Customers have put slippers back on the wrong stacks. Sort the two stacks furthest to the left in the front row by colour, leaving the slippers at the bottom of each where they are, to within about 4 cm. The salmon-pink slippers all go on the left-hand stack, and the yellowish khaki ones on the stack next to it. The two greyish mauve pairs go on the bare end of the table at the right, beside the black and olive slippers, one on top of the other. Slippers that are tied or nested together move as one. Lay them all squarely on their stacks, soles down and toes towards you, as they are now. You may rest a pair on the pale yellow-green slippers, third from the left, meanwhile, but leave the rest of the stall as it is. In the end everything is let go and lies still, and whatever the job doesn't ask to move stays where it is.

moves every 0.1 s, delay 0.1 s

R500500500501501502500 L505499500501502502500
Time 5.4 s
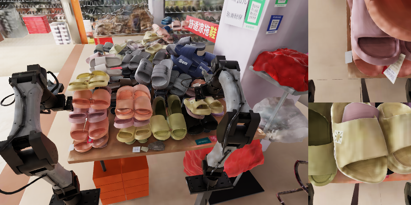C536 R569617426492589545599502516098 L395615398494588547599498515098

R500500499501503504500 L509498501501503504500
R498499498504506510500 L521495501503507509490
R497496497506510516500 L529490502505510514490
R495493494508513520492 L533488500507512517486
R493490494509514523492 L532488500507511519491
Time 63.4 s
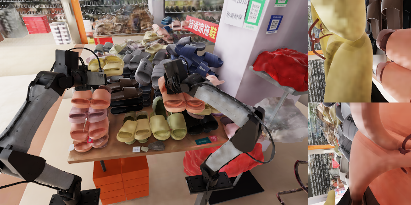C536 R522594435490535593513593466010 L433583420505541591507591459016

L529500487501492498490
L527499489502491499490
L527500491502491499490
L527501493501491500490
L527505494501491500490
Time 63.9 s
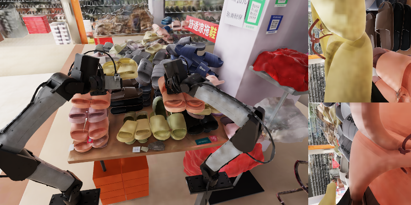C536 R522594435490535593513593466010 L450585413508541591508591459016

L526506493503491499490
L516501495504491498490
L509512497504490499490
L507527499503490501490
L504529499501491503490
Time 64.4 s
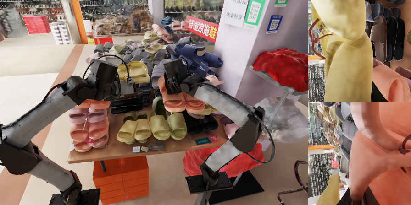C536 R522594435490535593513593466010 L462590410508539592512591461016

L498532497501493504490
L492529498503493502490
L489532497503493502490
L488536497503493503490
L489537497503493503490
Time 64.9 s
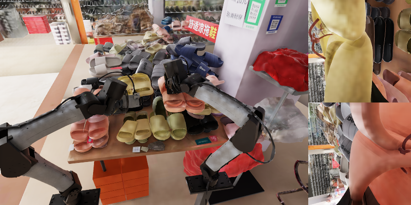C536 R522594435490535593513593466010 L465606409507540591512591460016

L489537497502494503490
L488538498502494503490
L488537498503494503490
L488533498502494503490
L488534498502494504490
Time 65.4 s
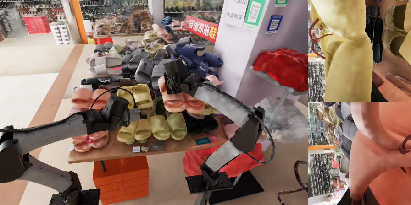C536 R522594435490535593513593466010 L464625408506540591512591459016

L488534499502494503490
L488529499503495503490
L487525499502495504490
L488519500502495503490
L489516501503495503490
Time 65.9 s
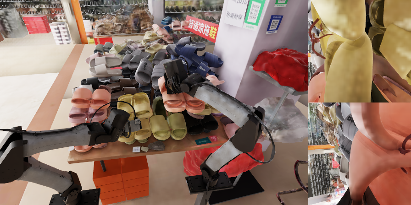C536 R522594435490535593513593466010 L463638407506540591512591459016

L489513501503495503490
L489512501502495504490
L489510501501495505490
L490509501501495505490
L491509502501495505490
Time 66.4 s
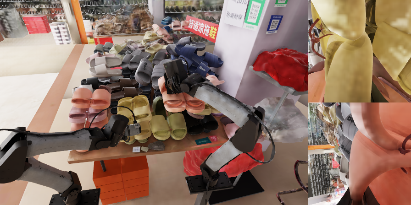C536 R522594435490535593513593466010 L463643407507539592514591460016

L491510502501495505490
L491512502501495505490
L492510502501495505490
L492509502501495506490
L491506502501495506490
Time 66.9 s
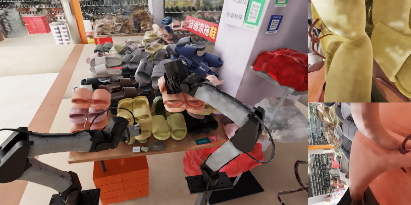C536 R522594435490535593513593466010 L463645407507538592514591461016

L491505502501495506490
L491504502501495506490
L491504502501495506490
L492503502501495505490
L493502501501496504490
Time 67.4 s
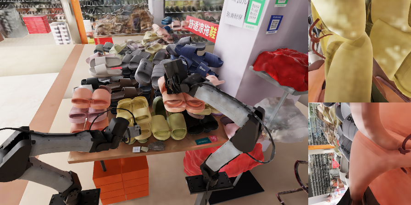C536 R522594435490535593513593466010 L462646407504538592513591462016

L495501501500498503490
L497500500
hold
hold
hold
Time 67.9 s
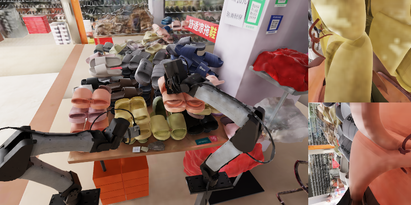C536 R522594435490535593513593466010 L460646407501538592511592462016

hold
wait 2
L501498500
L501504500
L501510500
L501510500500500499515
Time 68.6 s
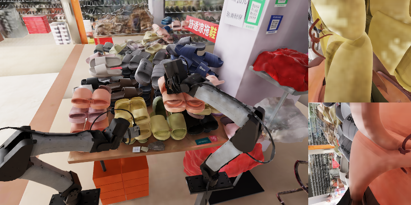C536 R522594435490535593513593466010 L461646407502537593512592463016

L500511499499500500515
L499509499499500501512
L499511498
L500512498497501502500
L501513498497502502500
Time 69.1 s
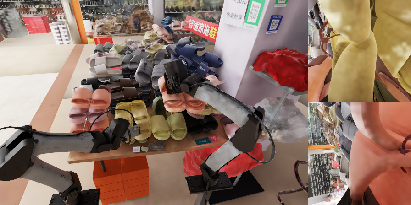C536 R522594435490535593513593466010 L460646408500536593514593465030

L501511494497502501500
L501508491498502501500
L501500482498501500505
L501494473499501500505
L498480466502500498522
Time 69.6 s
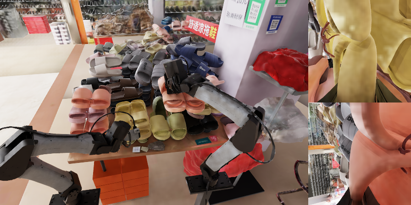C536 R522594435490535593513593466010 L460648403501539592509592462034

L496473464503499498520
L486459478507497500509
L478445493511496500500
L466447504511495504500
L460455508510496511500
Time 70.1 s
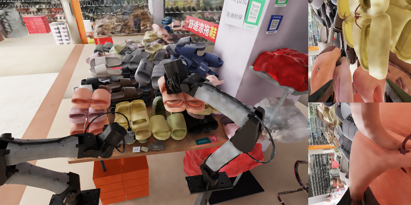C536 R522594435490535593513593466010 L453634394498530595511595470053

L459471512506495514500
L465484512503496516500
L472497511500498516500
L481505509498501515500
L487510508496503513500
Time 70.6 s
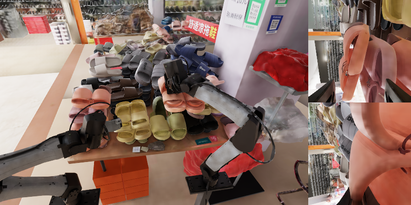C536 R522594435490535593513593466010 L437622399484518597507598483053

L492510507496504511500
L495510506496504509500
L497511505496505508500
L498511505496505507500
L499510505496504506500
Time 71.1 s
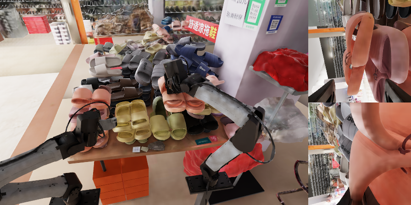C536 R522594435490535593513593466010 L431621401480516597501599484053

L500510505496504506500
L499510505497504505500
L501511504496505505500
L504511502496505505500
L506511502496506504500
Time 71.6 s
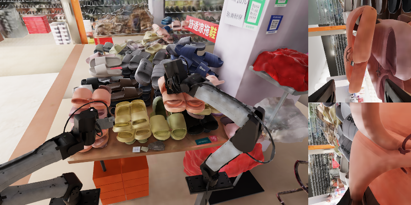C536 R522594435490535593513593466010 L428621402478515596500599484053

L506511502496505504500
L506511502496505503500
L506510502496505503500
L505509501497504503500
L503507501497503502500
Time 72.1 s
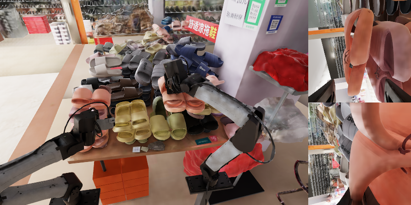C536 R522594435490535593513593466010 L430622402482517597497598483053

L502505500
hold
hold
hold
hold
hold
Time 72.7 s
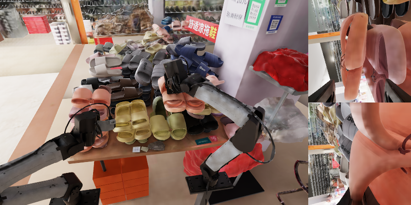C536 R522594435490535593513593466010 L430624402483518597496598481053

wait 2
L499500509501499500500
L497502517501498500500
L496505524501497501500
L497508526
L497508524499500502500
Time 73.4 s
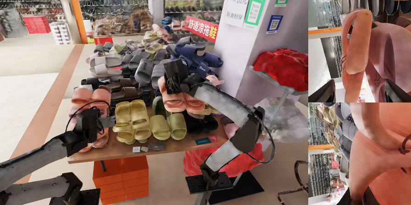C536 R522594435490535593513593466010 L429624409478516596497598483053

L497507521
L500503513
L500501512500502501492
L500497512501502500492
L498497512501501500495
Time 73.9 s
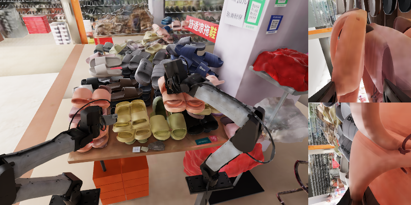C536 R522594435490535593513593466010 L428628416477519595495598479046

L499495510
L500492510503501499500
L500491510503501499500
L499491510503501499500
L498490510503501499500
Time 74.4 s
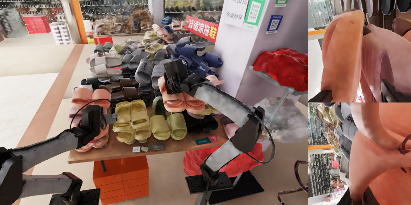C536 R522594435490535593513593466010 L427630419478520595494597478046

L499489508503501499500
L500489506
L501487505503501499460
L501486504503500498460
L500488503503500498467
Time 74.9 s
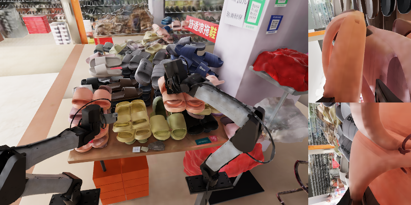C536 R522594435490535593513593466010 L427630420479520596494597478032

L499487503503500499469
L499488503503500499470
L499488503503500499470
L500489502503500499490
L500490501503500499490
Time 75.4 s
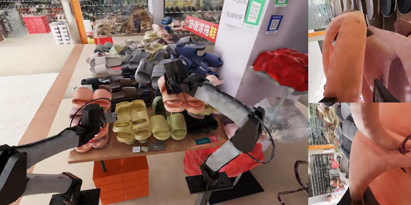C536 R522594435490535593513593466010 L427630421479520596494597478031

L500490500503500499490
L500491500
L500491500
L500491500
L499492500
L499493499
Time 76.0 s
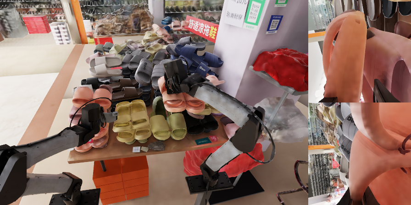C536 R522594435490535593513593466010 L427629421480520596495598479030

L499495499
L499496499
L499496499
L499496499
L499497499
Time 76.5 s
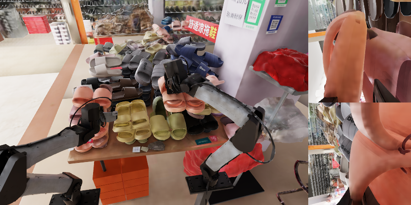C536 R522594435490535593513593466010 L427628421480519596495598479030

L499498499
L499498499
hold
hold
hold
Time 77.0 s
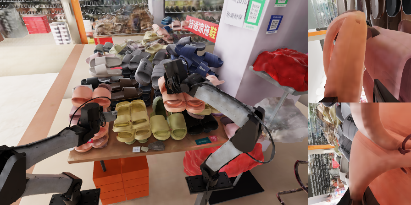C536 R522594435490535593513593466010 L427627421479518596495598480030

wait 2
L500498500
L500496500
L501489499
L501483498
R496499500 L500475498
R491499500500499500492 L500468497
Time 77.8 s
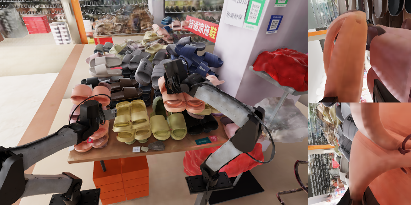C536 R522594435490535593513593466010 L427622421479519596495598479030

R479499500501498501492 L495467497501498499490
R468499501502498501492 L490469498502496499490
R460499502503498502492 L477477499503492500490
R459496502504499502492 L465485500503488500490
R468491501504500503492 L462492500502487501490
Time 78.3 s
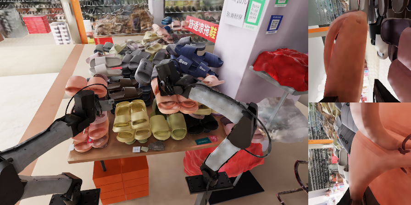C536 R509597435485534593516593468010 L422609420474515595497599484030

R470489501504501503492 L460493499502487501490
R470488502505501503492 L460492499503487500490
R469489502505501504492 L462491499504488500490
R467492501504500503492 L462491497504488500490
R466492501504500502492 L461493495503488500490
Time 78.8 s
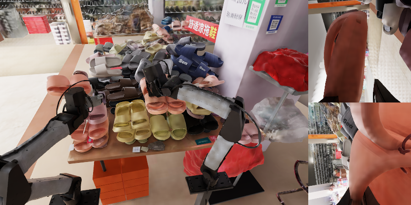C536 R496596435481531593515595472010 L405606420455510589500599488030

R468491501504500503492 L464494494502489500490
R467491501504500503492 L463495492501488500490
R466491501504500502492 L462494490501488500490
R467491500504500502492 L464495490501489500490
R466492499504499502492 L463498488500488500490
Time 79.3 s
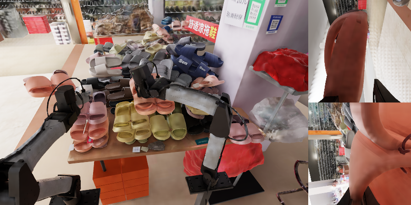C536 R481596435478527594514596476010 L388603416438508578502600491030

R465492500504499502492 L463499487500488500490
R467492500504499502492 L465500488499489500490
R467494500504499501492 L464500487499489500490
R467495499504499501492 L464501487499489500490
R471495500504500501492 L468503490498491500490
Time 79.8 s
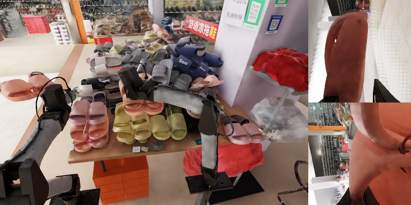C536 R468596436474523594512597480010 L372601409424507564503600493030

R475500499504500500492 L476505495498493500490
R479505499503500500492 L481505500498496500490
R484511499 L489506504
R487516499502500500492 L494507505
R492521499 L499506507498502499490
